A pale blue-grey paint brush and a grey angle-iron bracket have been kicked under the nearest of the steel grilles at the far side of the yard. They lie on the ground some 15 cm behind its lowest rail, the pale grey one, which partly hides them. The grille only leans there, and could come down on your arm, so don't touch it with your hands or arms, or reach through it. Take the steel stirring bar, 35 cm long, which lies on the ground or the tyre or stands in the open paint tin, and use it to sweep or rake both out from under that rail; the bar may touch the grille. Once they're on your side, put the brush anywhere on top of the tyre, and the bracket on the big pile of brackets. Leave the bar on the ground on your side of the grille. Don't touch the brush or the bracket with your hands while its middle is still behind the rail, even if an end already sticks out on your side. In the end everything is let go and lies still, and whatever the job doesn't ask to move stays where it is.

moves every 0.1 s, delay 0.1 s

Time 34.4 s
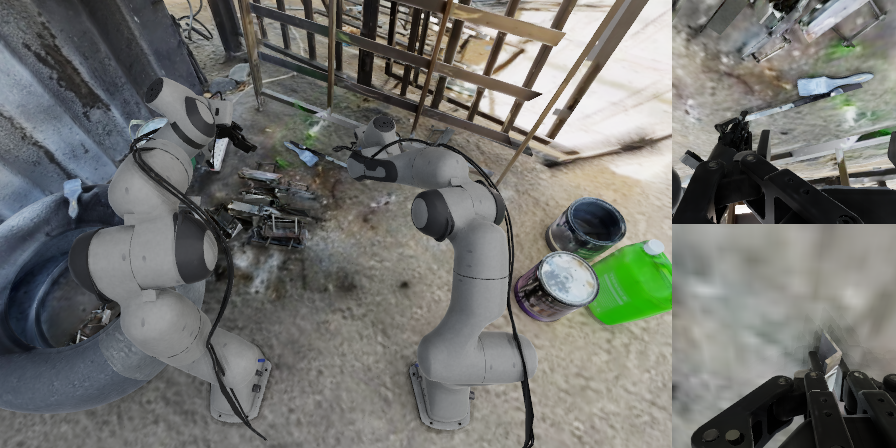C562 R515797461481597517457507410013e565681353 L427724441540587529441500581088e419635308

R501495487499497501490
R501497489
R501499491
R500500492
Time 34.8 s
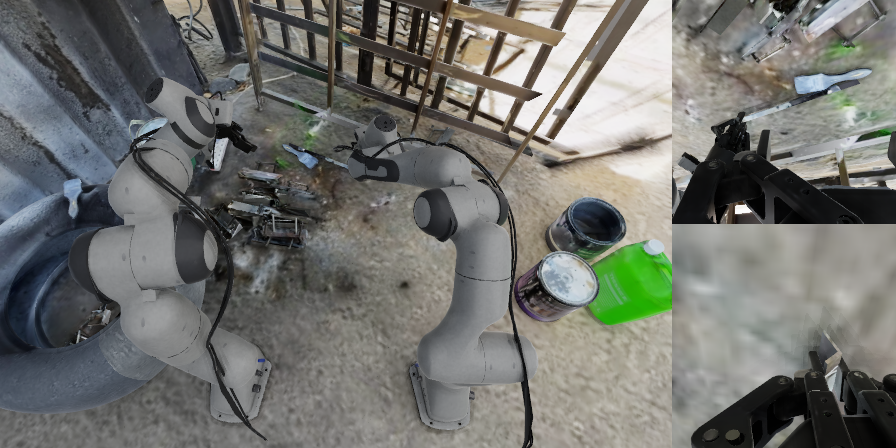C562 R515795460481597516460507409012e566679352 L427724441540587529441500581088e419635308

R500501493
R500501493
R500502494
R500501496
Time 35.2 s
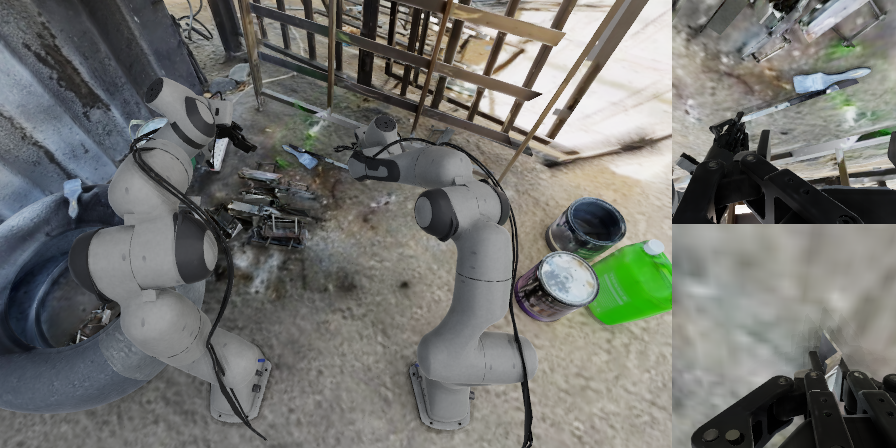C562 R516795459481597516460507409012e566678352 L427724441540587529441500581088e419635308

R499501497
R499501498
R499501498
R499501499
R499501499
R499501499
R499501499
R499501499
R499501499
R499501499
R517497492499510501490
R535492485499521502490
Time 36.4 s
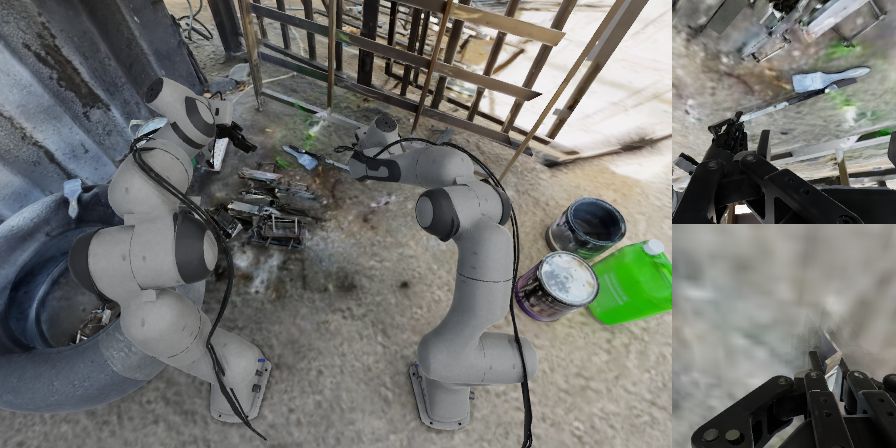C562 R516795458480597515460506409012e567677351 L427724441540587529441500581088e419635308

R544484470497529500490
R547477457496533498490
R543470443495534497490
R537466434495535496490
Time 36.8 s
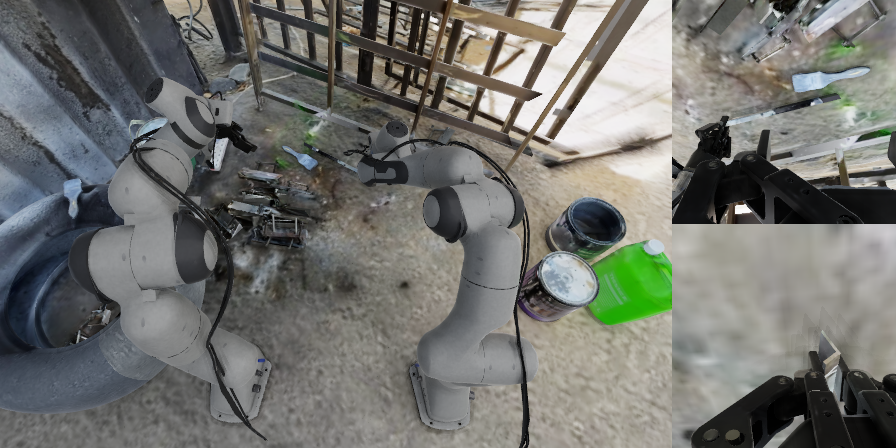C562 R527793450483597515440502420012e569668346 L427724441540587529441500581088e419635308

R535464429494535496490
R534463427494536496490
R533464429495537496490
R533465431495538496490
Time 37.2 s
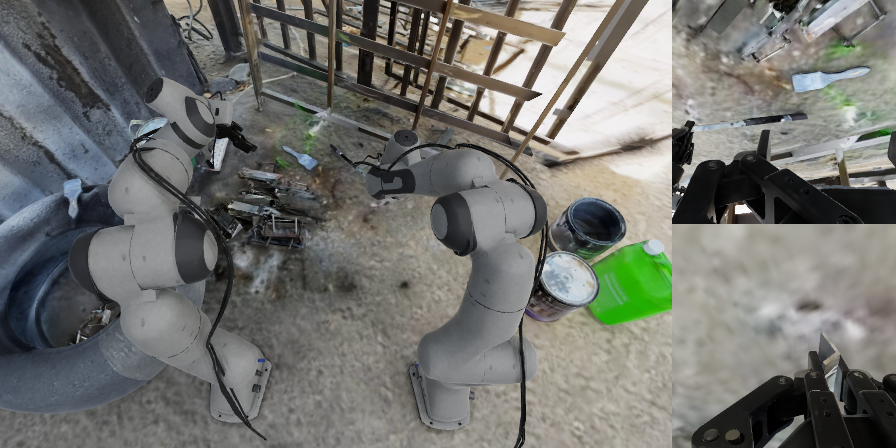C562 R537786430491599511418499443012e569653332 L427724441540587529441500581088e419635308

R532469437496538497490
R531472442496539498490
R530476450497539498490
R529479457497539499490
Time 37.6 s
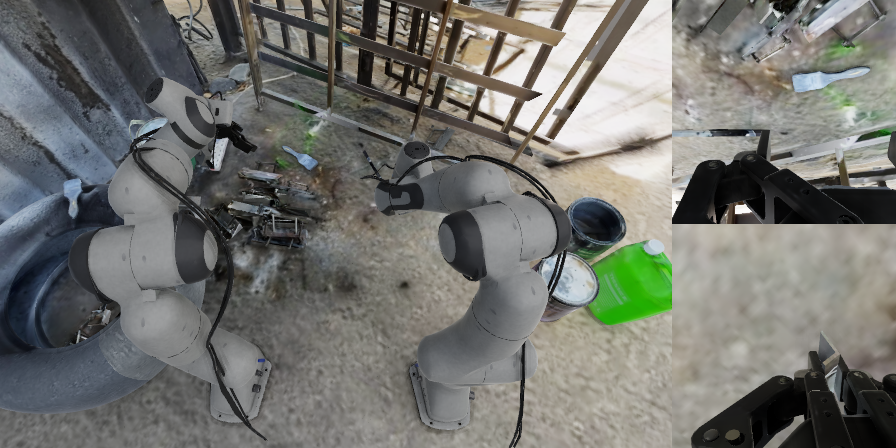C562 R547780410498600507403499475012e568641317 L427724441540587529441500581088e419635308

R526481464498537499490
R524482468498536500490
R520484474499533500490
R517484478499530500490
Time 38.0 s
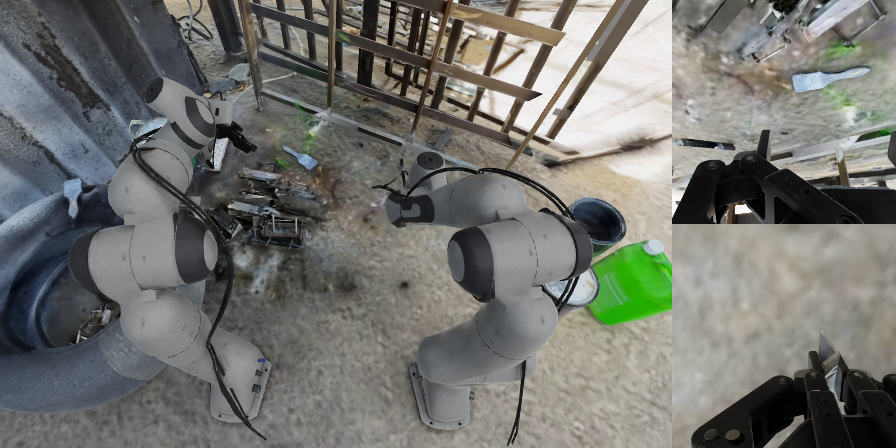C562 R557777397500600504400500510012e569636307 L427724441540587529441500581088e419635308

R512485484500525500490
R510486488500522500490
R507486493500518500490
R506487496500516500490
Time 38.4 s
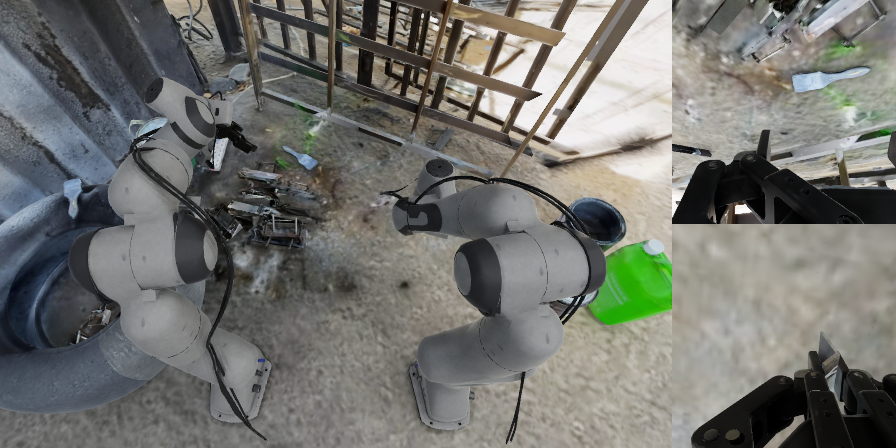C562 R562776389501600502405501531012e570634300 L427724441540587529441500581088e419635308

R505487499500514500490
R505488501500513500490
R503488504500510500490
R501489507501507500490
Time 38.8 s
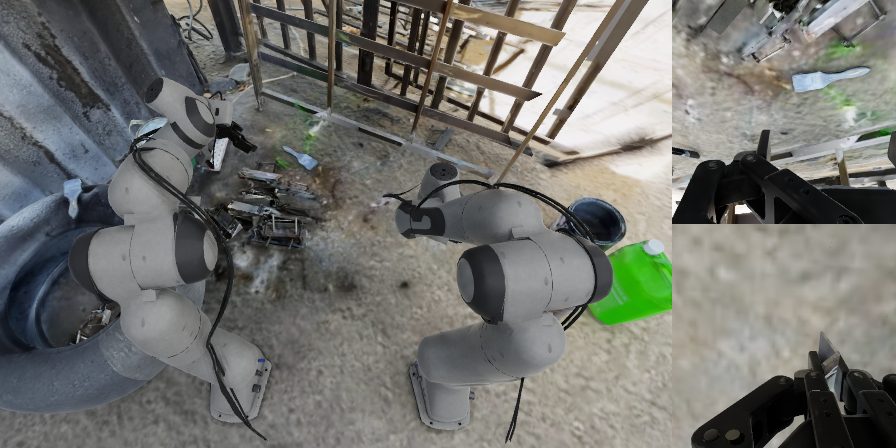C562 R564775386502600501409501541012e570633297 L427724441540587529441500581088e419635308

R499489509501505500490
R499490510501505500490
R499490511501504500490
R499490511501504500490
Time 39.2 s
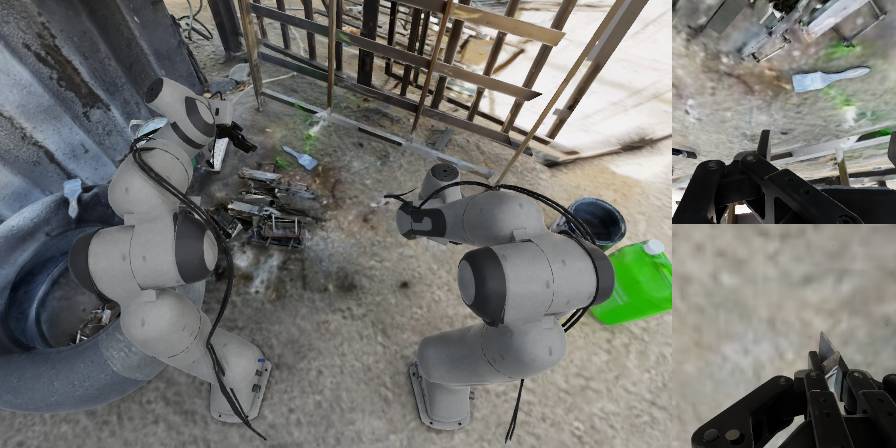C562 R564775385502600501410501543012e570633296 L427724441540587529441500581088e419635308

R499490511501504500490
R499490511501504500490
R499490511501504500490
R499490511501504500490
R498491511501503500490
R498492510
R497495508
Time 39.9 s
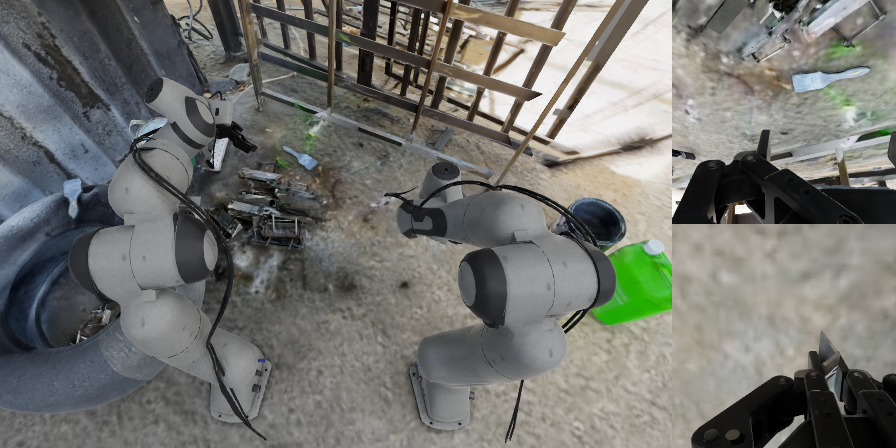C562 R565774386502600502411501545012e570633295 L427724441540587529441500581088e419635308

R497497506
R497498505
R497498505
R497498505
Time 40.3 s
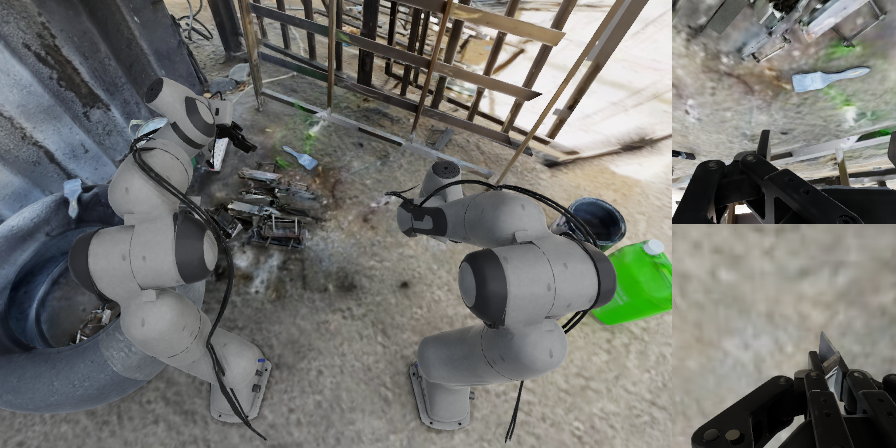C562 R565773387502600502411500546012e570633295 L427724441540587529441500581088e419635308

R497498505
R497498505
R498500504
R499501502
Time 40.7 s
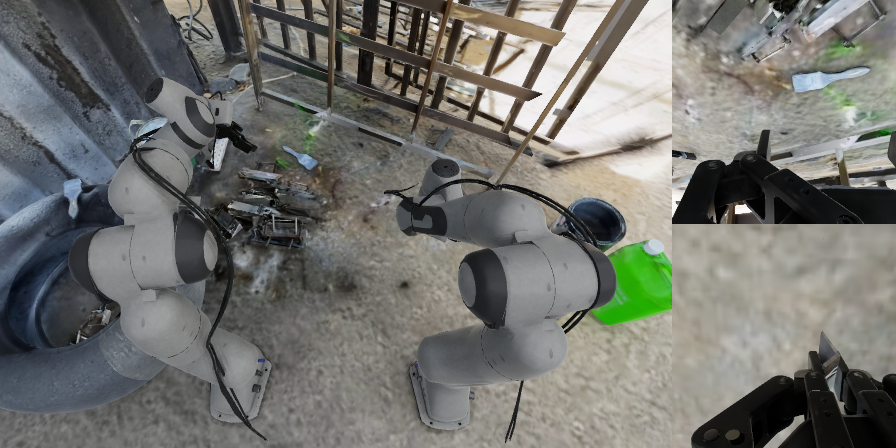C562 R564772388502600502411500546012e570633295 L427724441540587529441500581088e419635308

R500502501
R500502501
R500502500
R500502500
R500502500
R500502500
R500502500
R500502500
R500502500
R505510512
R511518523501500500490
R517526534502500499490
R515526531
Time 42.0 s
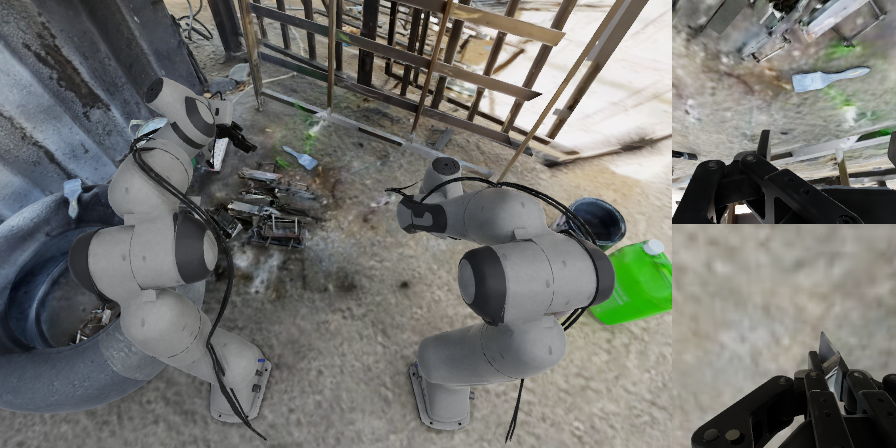C562 R565773390502600503412500547012e570633297 L427724441540587529441500581088e419635308

R517530535503499499490
R520531538504498499490
R523533543505497498490
R521528535504497498490
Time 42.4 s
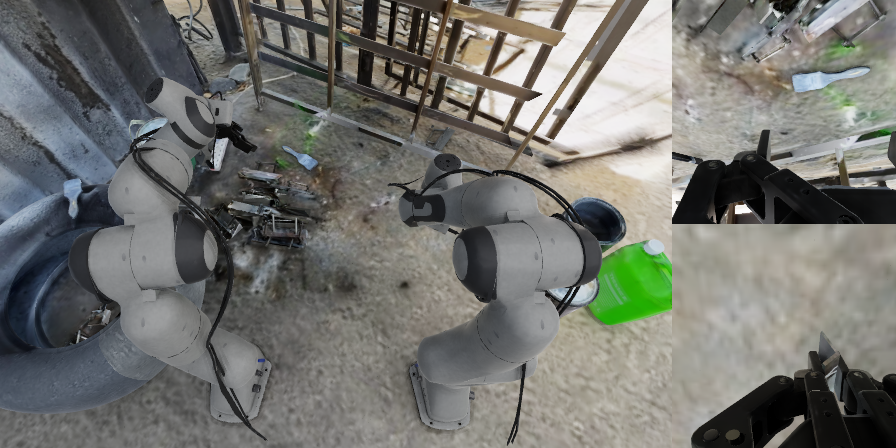C562 R569778399502600505413499549012e571636307 L427724441540587529441500581088e419635308

R522527537504497498490
R522526540505497498490
R525526545505496498490
R521523536505496499490
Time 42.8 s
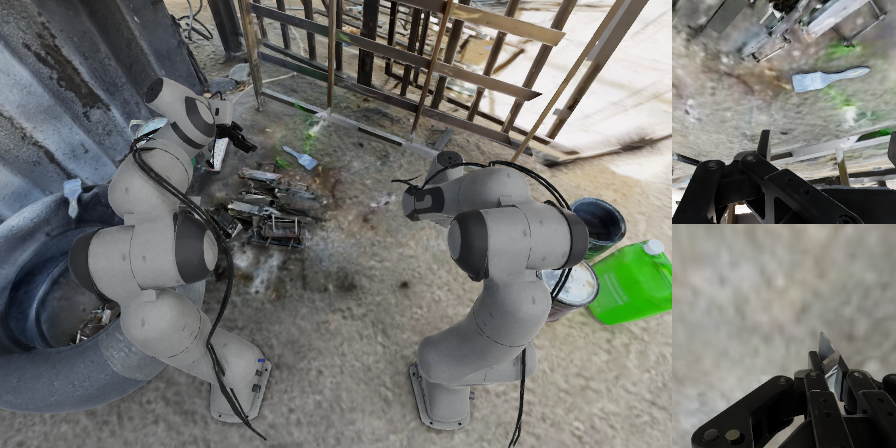C562 R574784408503600508413499549012e571641316 L427724441540587529441500581088e419635308

R522523538505496499490
R522524540505496499490
R524524545505497498490
R520521538505497499490
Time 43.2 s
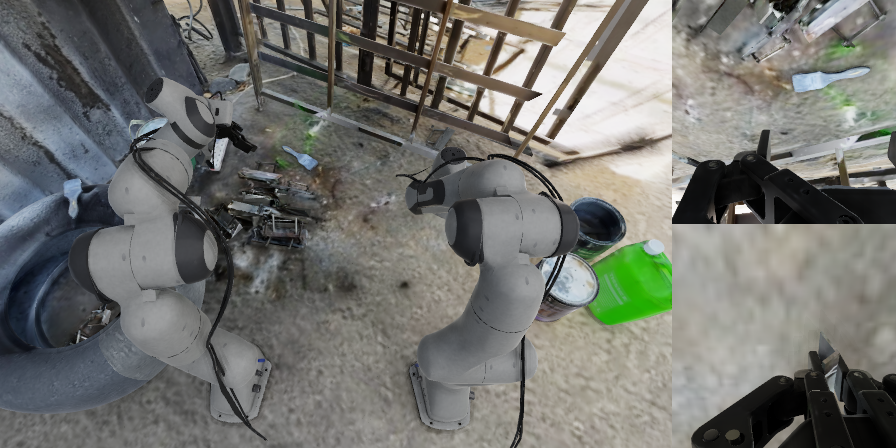C562 R579788417504599511413498549012e573646324 L427724441540587529441500581088e419635308

R520520540504497499490
R521518543504496499490
R522516548503496499490
R519514539502497499490
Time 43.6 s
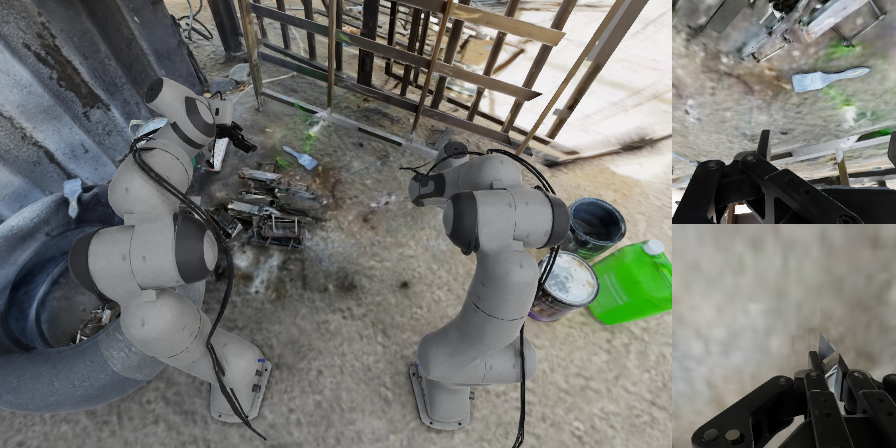C562 R584791428505599514413498549012e574651331 L427724441540587529441500581088e419635308

R516514540501495500490
R513514542500494500490
R511513543499493500490
R501512535498487500490
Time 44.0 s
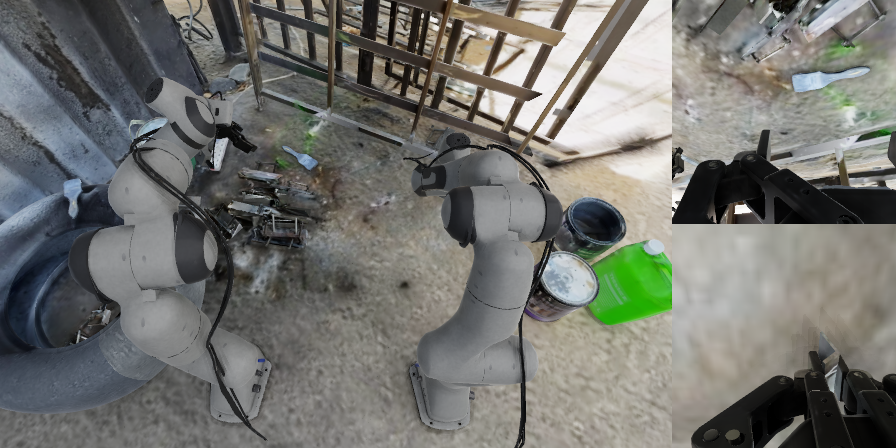C562 R589792439506599515412498547012e576657337 L427724441540587529441500581088e419635308

R492512526498482501490
R488512515498478501490
R489511507497475500490
R492510503497474499490
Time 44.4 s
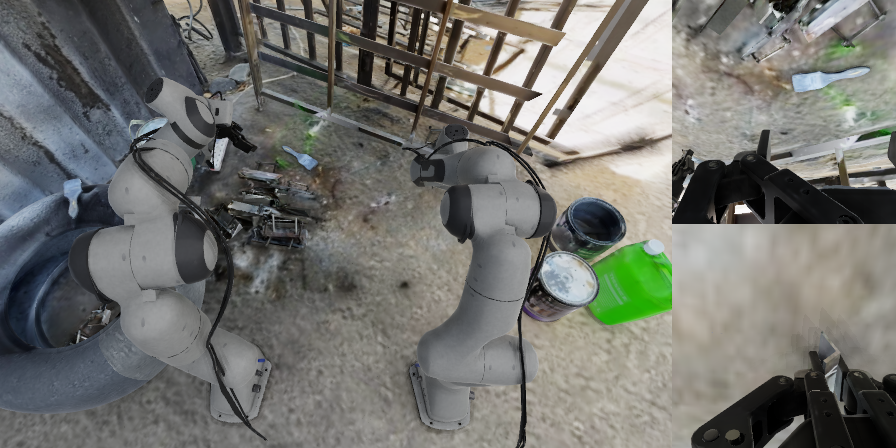C562 R587793446504599515406499534012e577661341 L427724441540587529441500581088e419635308

R493509501497473499490
R493509500498473499490
R492509499498472500490
R490510498498472500490
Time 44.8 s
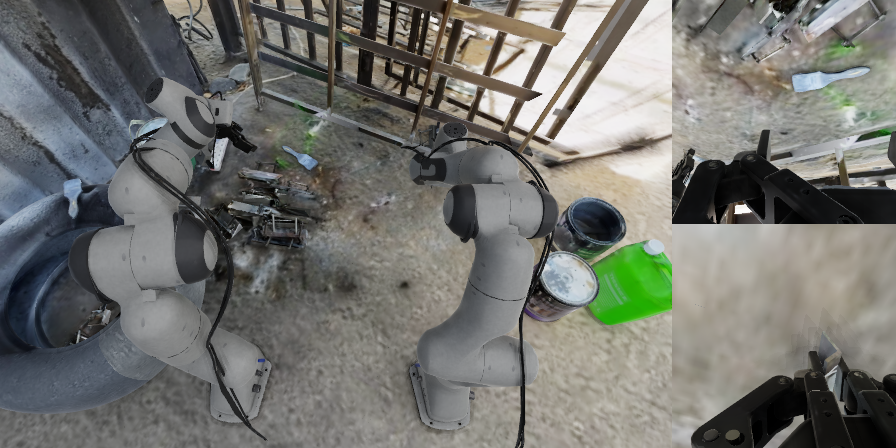C562 R585793447503599513401501512013e579662341 L427724441540587529441500581088e419635308

R488510497498472500490
R486510495498472499490
R485509494497472499490
R485509493497472499490
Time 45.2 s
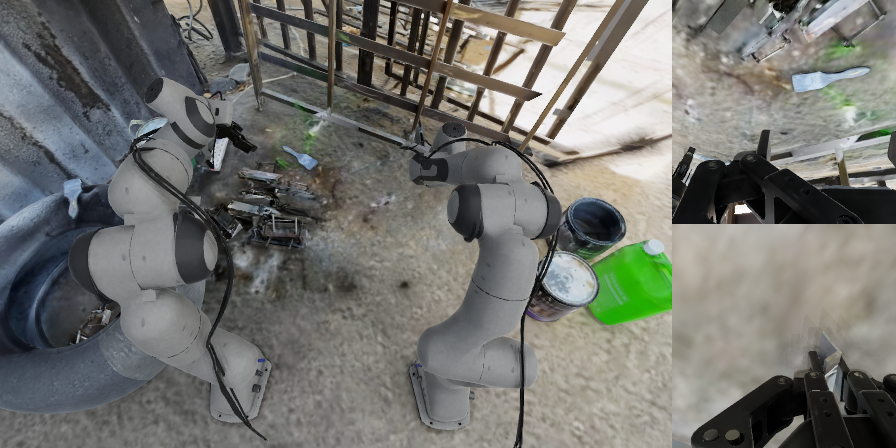C562 R582793446501599512401502489013e580662341 L427724441540587529441500581088e419635308

R485508492497471499490
R485508491498471499490
R485508490498472499490
R484508489498472500490
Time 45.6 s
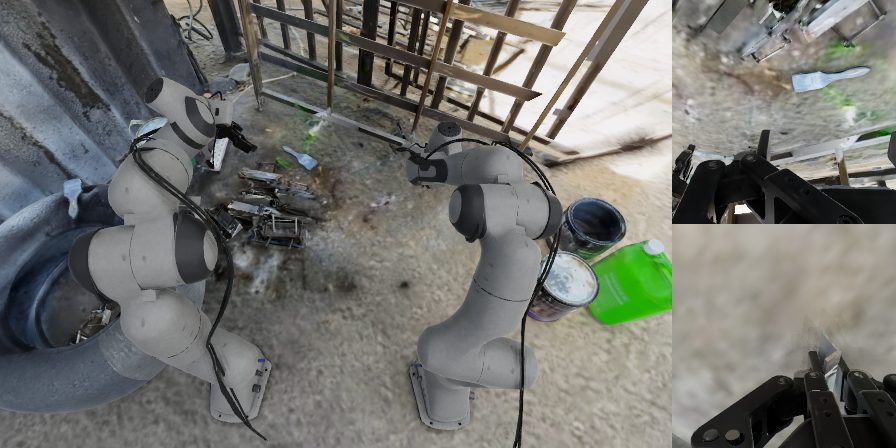C562 R578793445500599511406504466013e581662341 L427724441540587529441500581088e419635308

R484509487497472500490
R484509485497472499490
R483509483497472499490
R478509473497473499490
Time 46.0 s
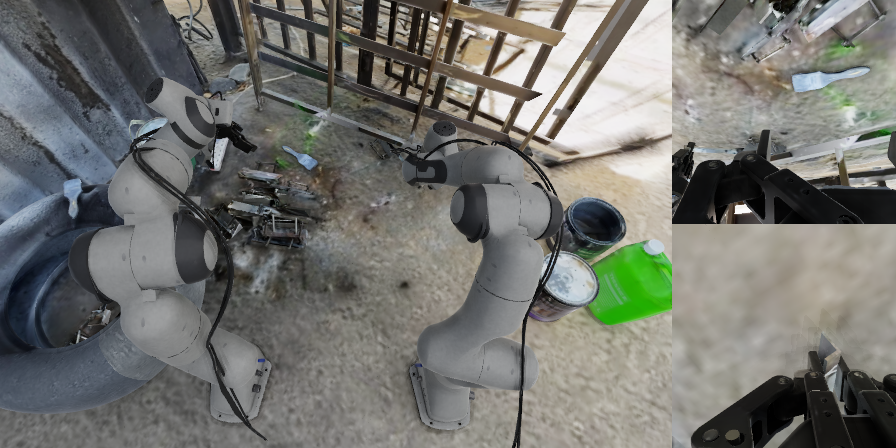C562 R574793444499600509417504445013e582662341 L427724441540587529441500581088e419635308

R473508463497474500490
R478507465497480500490
R478504460498483500490
R480502459498484499490
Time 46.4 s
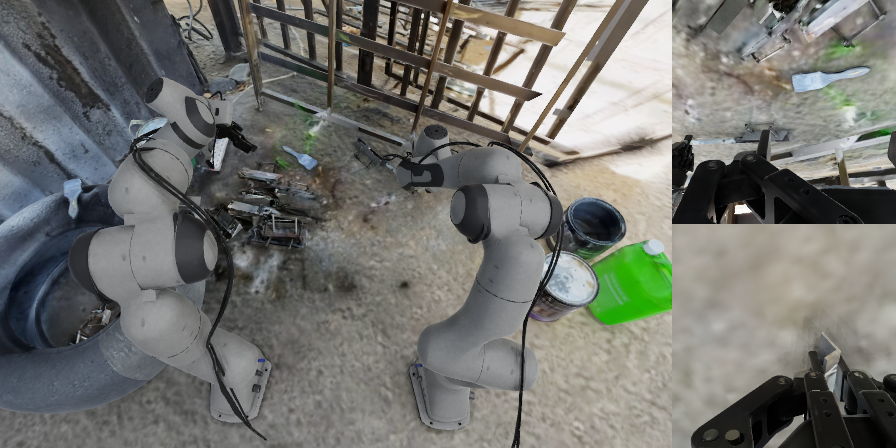C562 R567795438498600506428503430013e581661340 L427724441540587529441500581088e419635308

R481501459499485499490
R486500466500488499490
R488500469500489500490
R490500473501489500490
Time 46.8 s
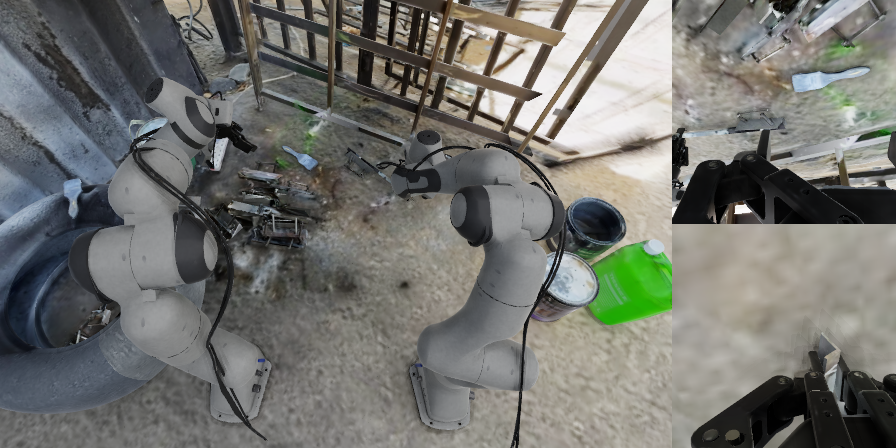C562 R561795431499600503434501425013e580658338 L427724441540587529441500581088e419635308

R490501475501490500490
R490501477501490500490
R490501479502491500490
R491501481502491500490
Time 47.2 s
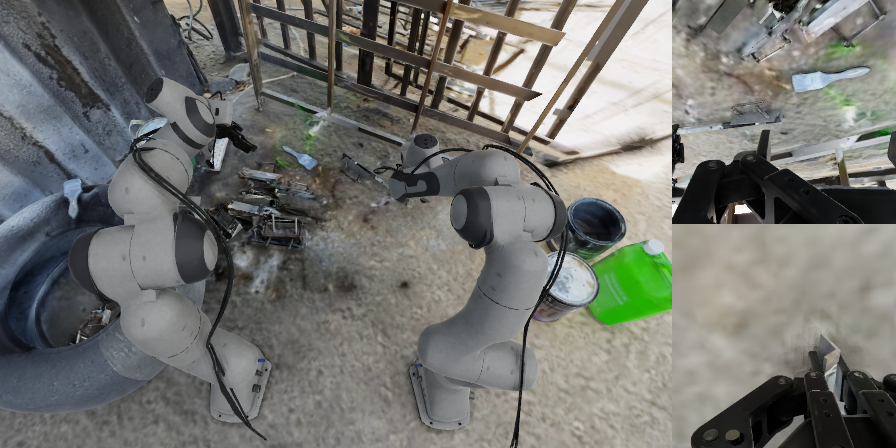C562 R559795426499600501438500422013e579656336 L427724441540587529441500581088e419635308

R491501482502491500490
R491500482502491500490
R492500483502492500490
R493500486502493500490
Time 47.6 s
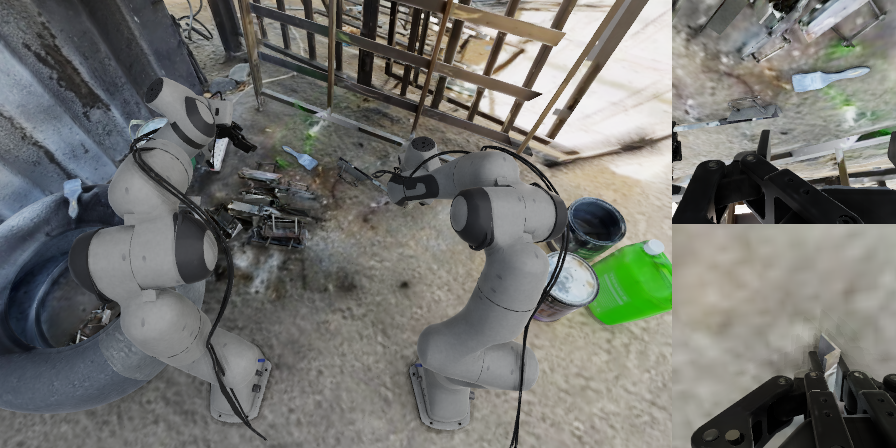C562 R557795423499600501440500420013e579655335 L427724441540587529441500581088e419635308

R495500488502493500490
R496500490502494500490
R497500491502494501490
R497500492502494501490
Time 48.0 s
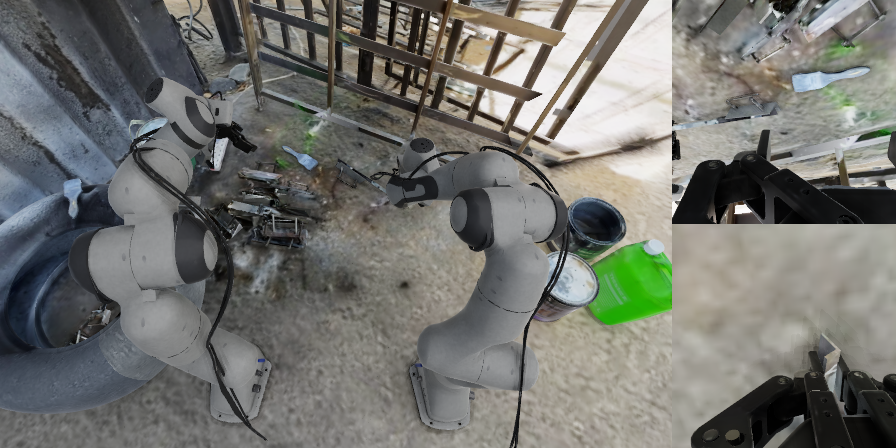C562 R557795422499600501441500419013e578655335 L427724441540587529441500581088e419635308

R497500492502494501490
R497500492502494501490
R497500492502494501490
R497500492502494501490
R497500493502496501490
R499499495502497500490
R501498498
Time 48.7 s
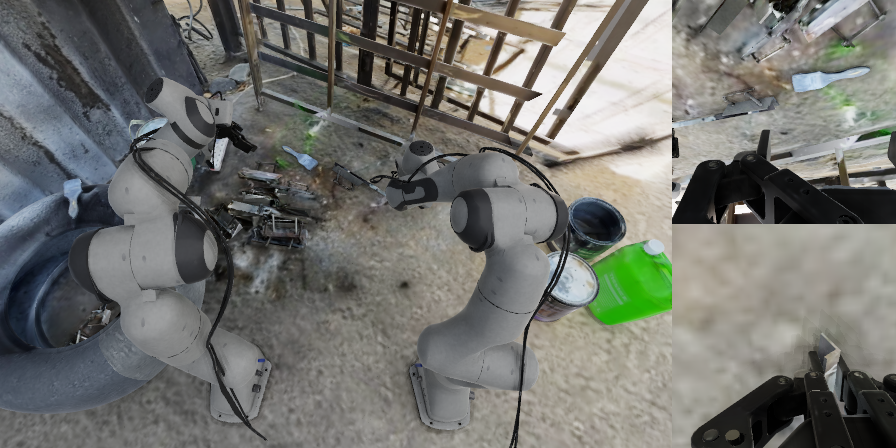C562 R555796420499600502444501417013e578654334 L427724441540587529441500581088e419635308

R502498501
R501498502
R501499502
R501499502
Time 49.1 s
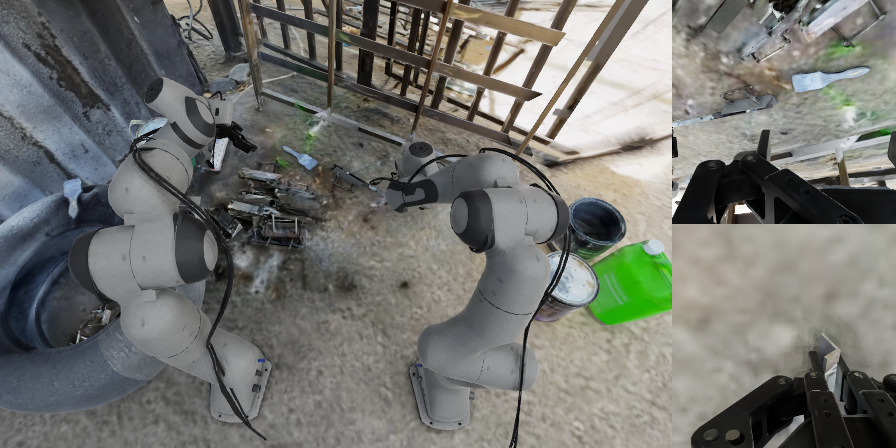C562 R555795420499600502445501416013e578654334 L427724441540587529441500581088e419635308

R501499502
R501499502
R501499502
R501499502
R501499502
R513494499500504501490
R523491497499506500490
R529489495499508500490
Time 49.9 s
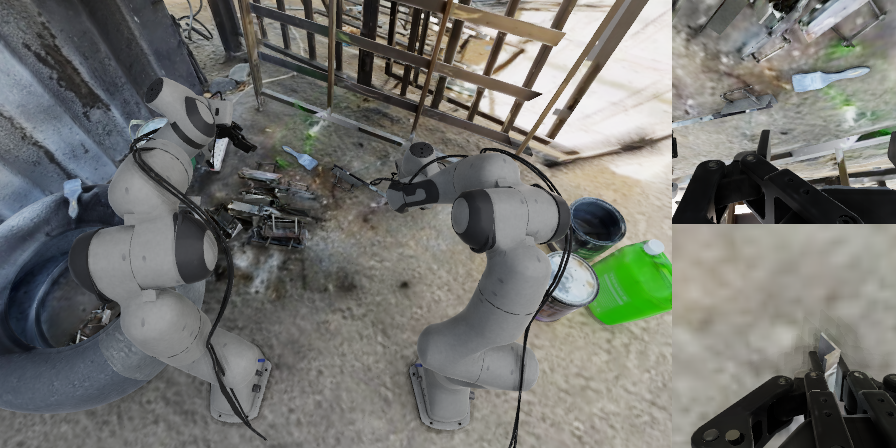C562 R557795420499600503445502416013e579653333 L427724441540587529441500581088e419635308

R523491495499507500490
R519496494498506501490
R514500494498506501490
R513504494498506501490
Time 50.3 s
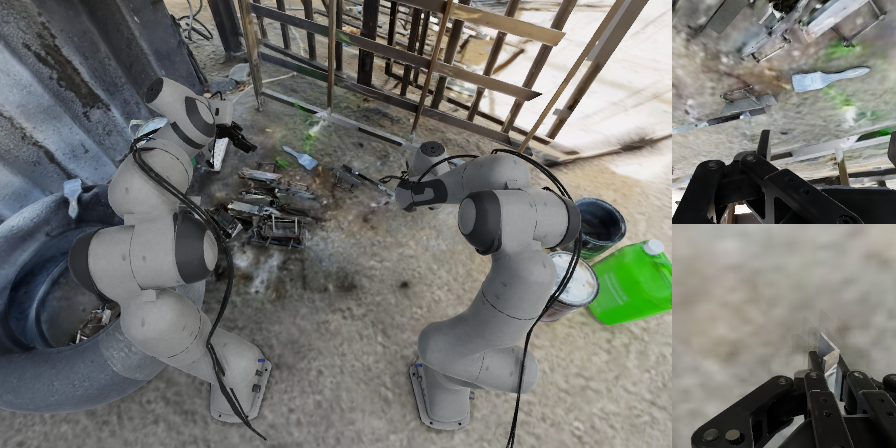C562 R564793419500600503441503419012e581651331 L427724441540587529441500581088e419635308

R512505495498505501490
R512505496498505501490
R512505497498505501490
R512505497498505501490
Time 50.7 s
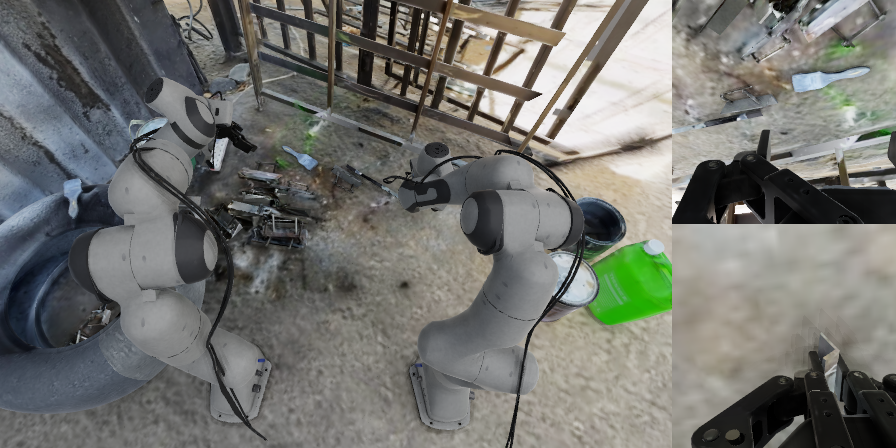C562 R567794418500600502439502421012e582651330 L427724441540587529441500581088e419635308

R512506497498505501490
R510506498499505501490
R507505498499504501538
R505504499499503501538
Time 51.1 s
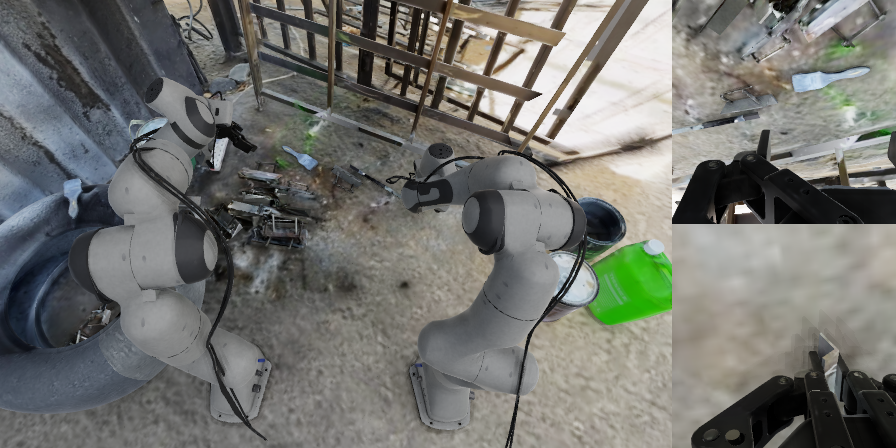C562 R570794417500600502437501422012e583651330 L427724441540587529441500581088e419635308

R503504500499503501537
R502503500499503501528
R501503500499503501520
R501503500499503501511
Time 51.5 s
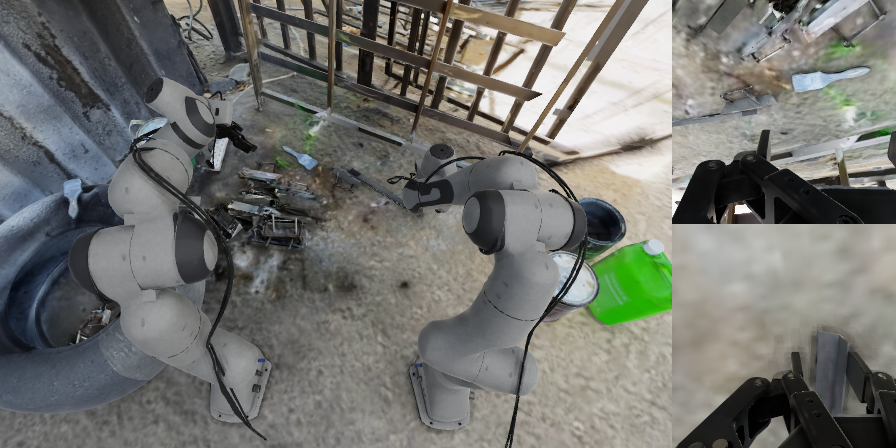C562 R570794417500600502437501422043e583651330 L427724441540587529441500581088e419635308

R501503500499503501500
R501503500499503501500
R501503500499503501500
R501503500
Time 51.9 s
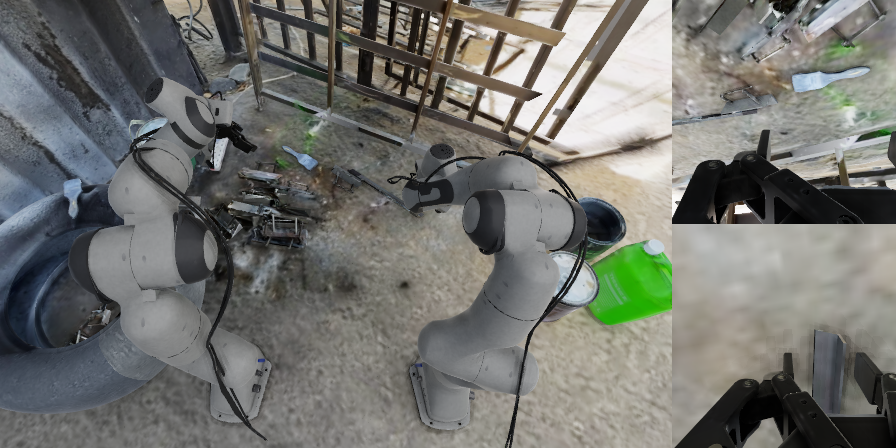C562 R571794417500600502436501423050e583651330 L427724441540587529441500581088e419635308

R500503501
R499503501
R498502501
R498502501
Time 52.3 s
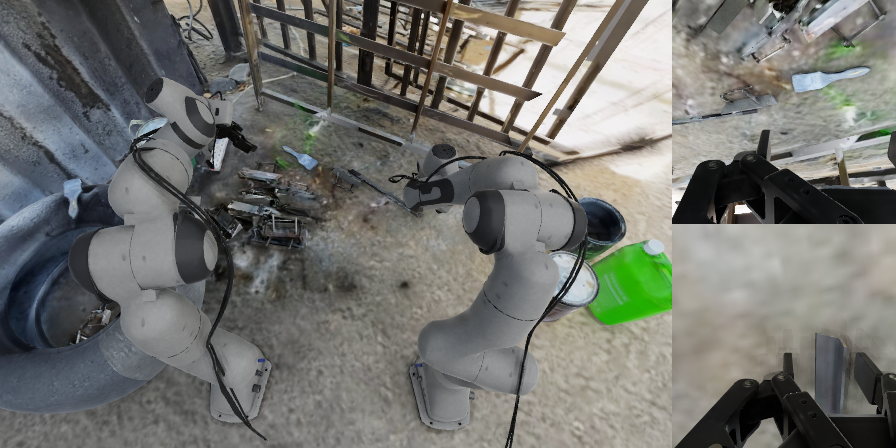C562 R571795417499600501435500424050e583651330 L427724441540587529441500581088e419635308

R498502501
R498502501
R498502501
R498502501
R498502501
R499502501
R500502501
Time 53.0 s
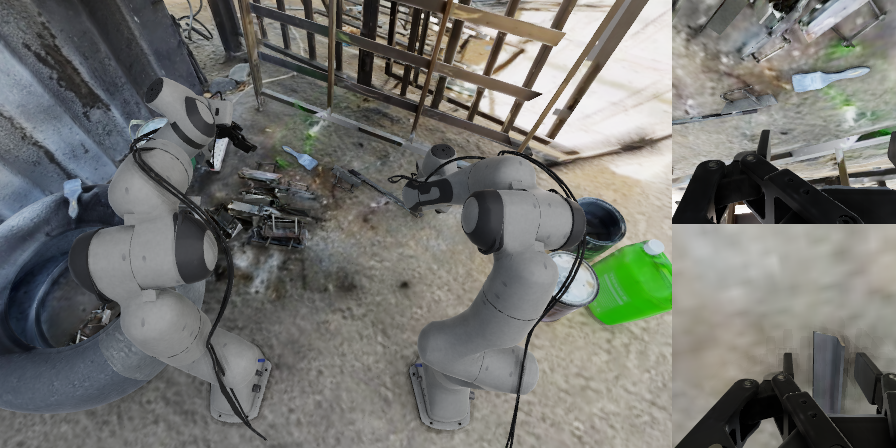C562 R571795416499600501435500424050e583651330 L427724441540587529441500581088e419635308

R500502502
R501501502
R500501502
R500500502
R500500502
R500500502
R498477499 L515510503497491500500
R496453495 L530520506494481499500
R499434488500502500500 L543529508491473499491
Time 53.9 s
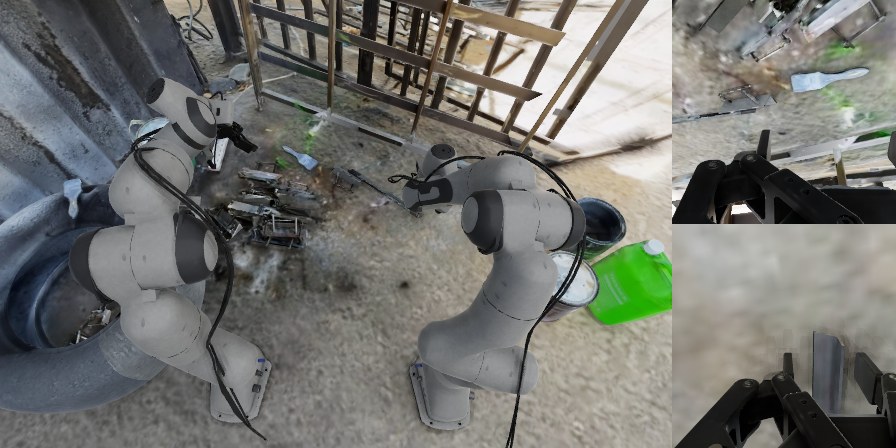C562 R570794417499600501435500424050e582650329 L428724442538587530437501578088e420635308

R503421479500504499500 L549534509489469500491
R514423466500508499506 L548536510489468500488
R523431455500512499506 L545535511489467500500
R531442447501515499511 L543535512489466500491
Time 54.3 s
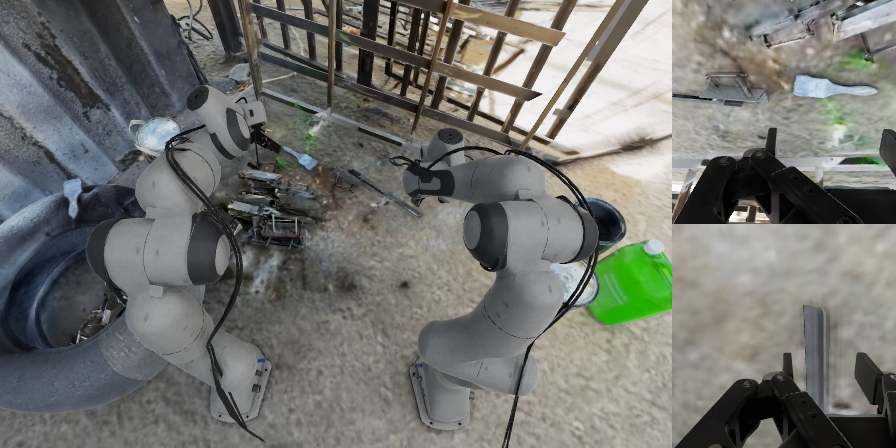C562 R570775416497600503431500428054e579642318 L444734443529590531418508556077e425636311

R535450443501518499506 L542534513489466500495
R536454441501519500510 L542533515489465500492
R536455441501520500505 L543533518489465500500
R537455442502520500510 L543533520489465500492
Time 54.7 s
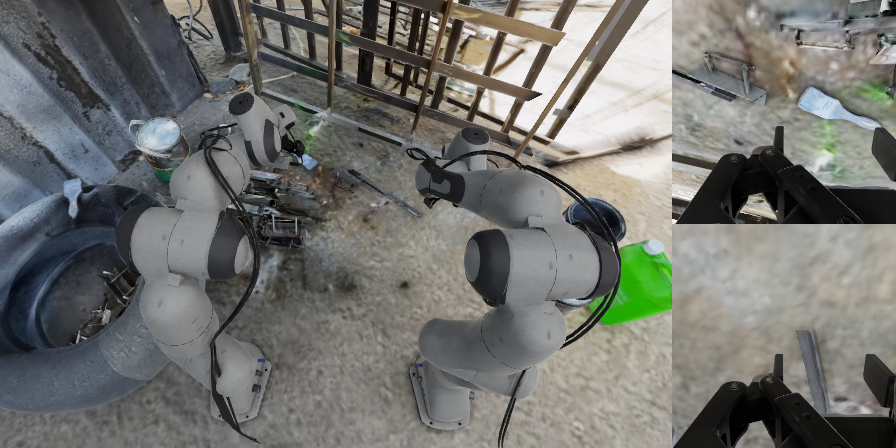C562 R579760405496600506419500441065e574634300 L459744443519594528404512525067e433640316

R536454442502520499505 L542533522489466500500
R535456443502520499509 L542534522489466501492
R533457444501520499505 L541534521488466501500
R529462449501519499509 L542534521487466502492
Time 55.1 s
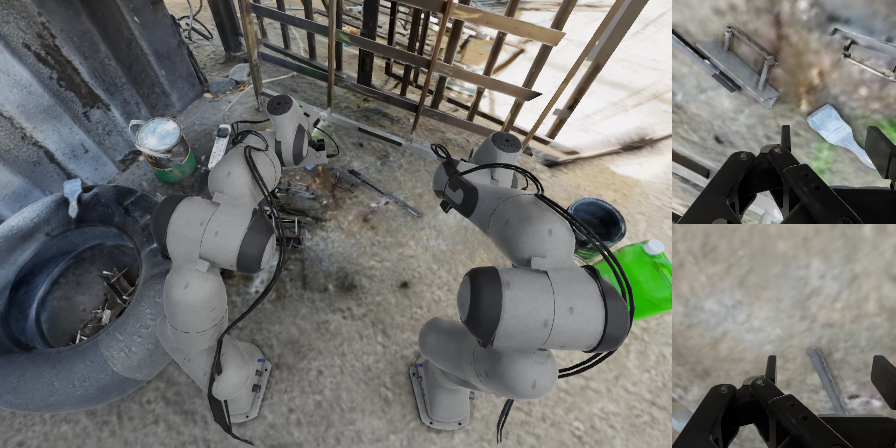C562 R589747393496599510409500457075e567631282 L474754446512596524402515490059e443646324

R525466453501518500505 L543534521487466502500
R521472459501517500506 L542533522488466502492
R518477463500515500500 L542533522488467502500
R515481468499513499500 L540531521489470502494
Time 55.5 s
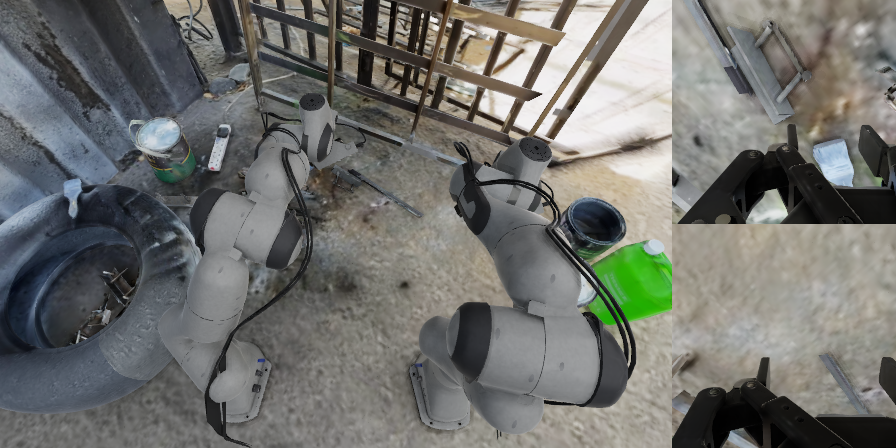C562 R596737383496599514404500471083e562632268 L488763448505599515411511456050e454657331

R513484471499512499500 L539529520490472502500
R511487475499511499500 L534525518492477501495
R511489477499510499500 L530521516493480500500
R508493481498507499500 L524517514494484500500
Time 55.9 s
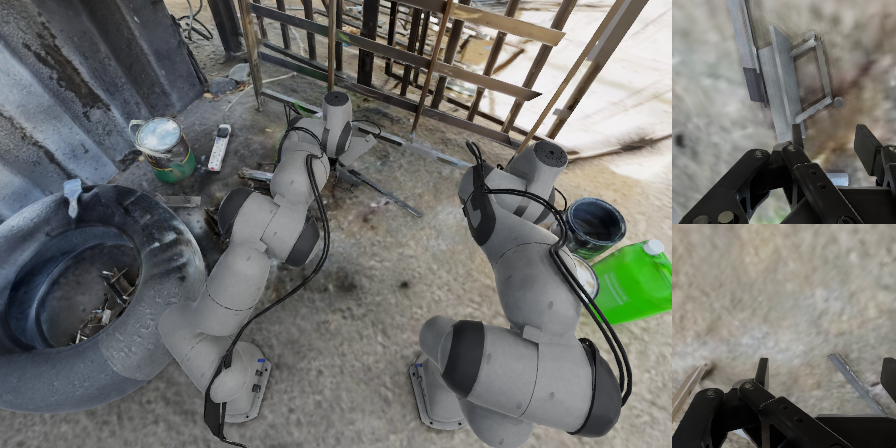C562 R600732377497599515402500480084e558634262 L498771451500600507426505433044e461669338

R505496484498506499500 L520513512494487499500
R503499487498505499500 L516510511495490499500
R503500488498504499500 L513509510495491499500
R503501489498504499500 L510508508496493499500
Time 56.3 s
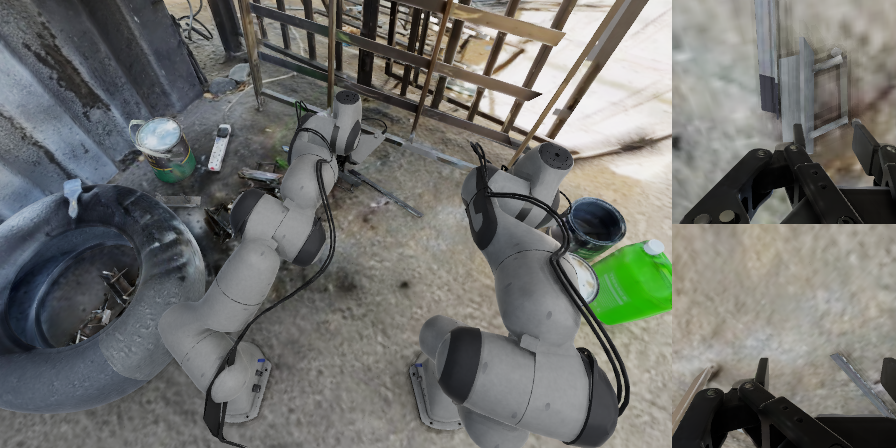C562 R601731376497599516402500482084e557634259 L504775453499600503435502424043e464678341

R503500489498504499500 L509507507496494498500
R503500489498504499500 L507505505497496498500
R503500490498504499500 L505504504497497498500
R503500490498504499500 L504502503497498498500
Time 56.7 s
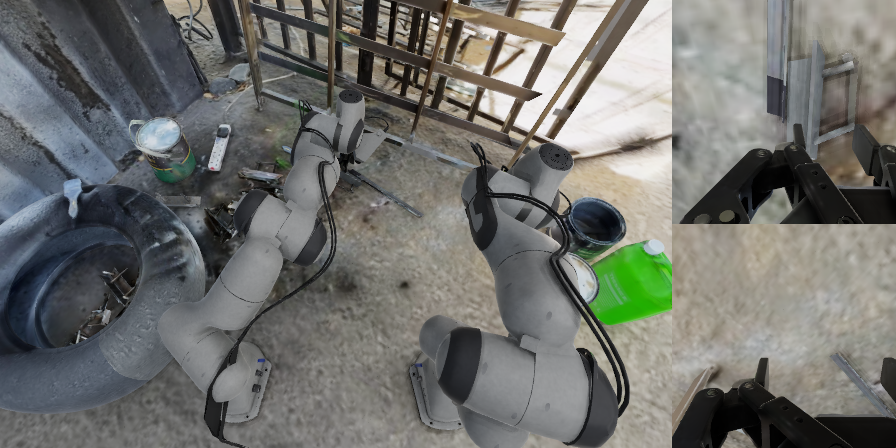C562 R601731376497599516402500482084e557634259 L506776454499600502438501421043e464682343

R503500490498504499500 L503502502497499498500
R503500490498504499500 L503502502497499498500
R503500490498504498500 L502502501497499498500
R502500491498503498500 L502502501497499498500
